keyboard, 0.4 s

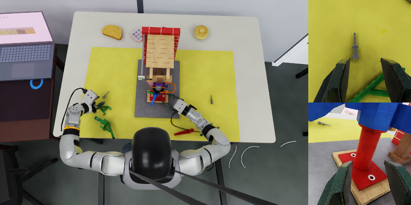R 67 960 319, -81 9 58, 55 -24 80, 38. L -259 983 316, 50 65 57, 77 -2 -64, 38. Camera 1024, 1 96 30, 100 -1 0

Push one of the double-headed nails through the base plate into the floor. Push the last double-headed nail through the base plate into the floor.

R> d16 s3 i6 q10 l12 L> a2 f2 q1
